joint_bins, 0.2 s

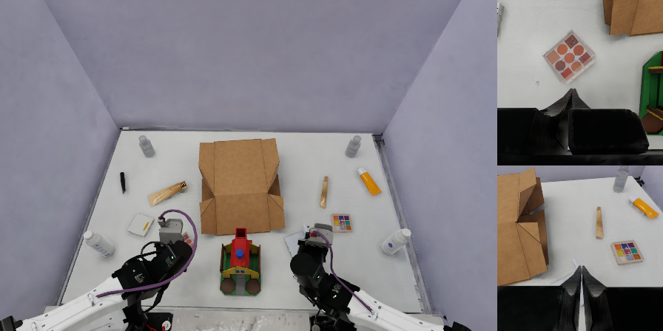R joints 57 47 18 6 63 21, 242 -204 150, 97 -15 -18, -15 -99 1, 0. L joints -52 49 30 -37 -35 -39, 189 196 89, 73 0 -68, -1 -100 -1, 0. Camera -86 -35 980, 56 2 -83, 2 -100 -1

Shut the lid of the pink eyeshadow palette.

132 132 124 133 132 130 0 129 129 128 128 129 129 0
